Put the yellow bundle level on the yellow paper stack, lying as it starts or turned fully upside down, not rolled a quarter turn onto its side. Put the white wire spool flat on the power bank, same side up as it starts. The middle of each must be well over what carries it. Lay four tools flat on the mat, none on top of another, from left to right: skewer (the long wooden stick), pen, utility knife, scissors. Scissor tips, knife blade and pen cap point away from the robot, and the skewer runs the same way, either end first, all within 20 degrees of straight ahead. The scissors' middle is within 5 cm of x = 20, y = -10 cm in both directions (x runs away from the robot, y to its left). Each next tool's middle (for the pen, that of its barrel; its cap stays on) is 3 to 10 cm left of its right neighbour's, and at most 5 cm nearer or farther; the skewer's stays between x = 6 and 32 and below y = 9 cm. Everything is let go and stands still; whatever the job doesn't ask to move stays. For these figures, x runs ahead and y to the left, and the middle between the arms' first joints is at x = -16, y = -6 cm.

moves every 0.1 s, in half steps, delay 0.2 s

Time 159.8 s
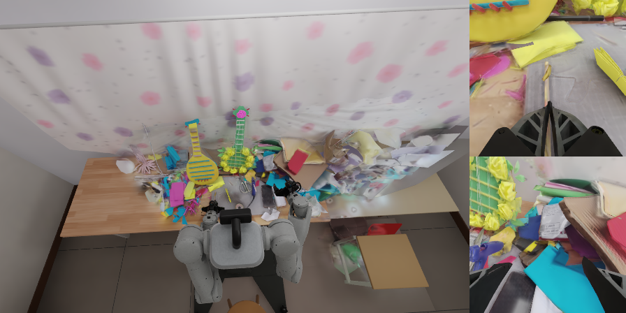C561 R569806369476557579595497532083e566795245 L461846350500566575600500500003e466785223

L504504498500498500498e484502496
Le484502496
hold
hold
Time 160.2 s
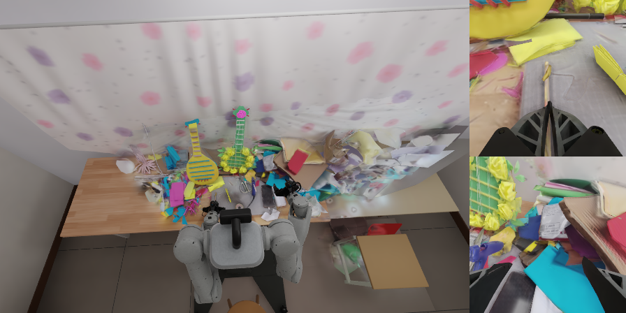C561 R569806369476557579595497532083e566795245 L462846350500566575600500501003e465785223

hold
L498502500500500500518
L498502500500500500518
L498500500500500500513
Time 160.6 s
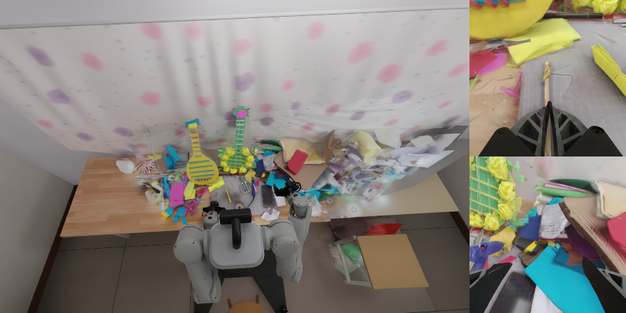C561 R569806369476557579595497532083e566795245 L462847350500566575600500500007e465785223

hold
hold
hold
hold
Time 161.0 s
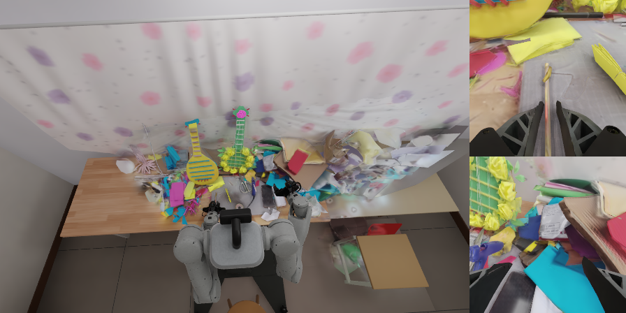C561 R569806369476557579595497532083e566795245 L462847350500566575600500500020e464785223

L500490498
L500480498
L500474496
L502474496
L502474496
L502474496
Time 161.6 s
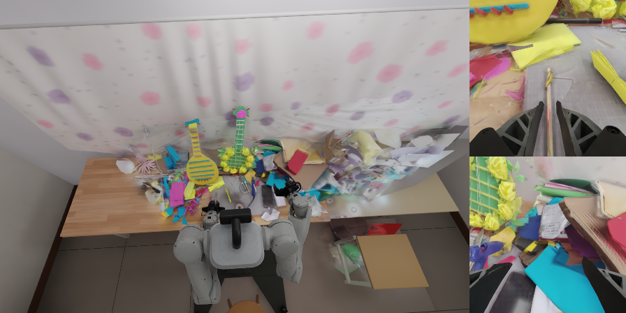C561 R569806369476557579595497532083e566795245 L461842350499566575600500501020e464784222

L502484496e489498493
L504496498e488500497
L504502498
hold
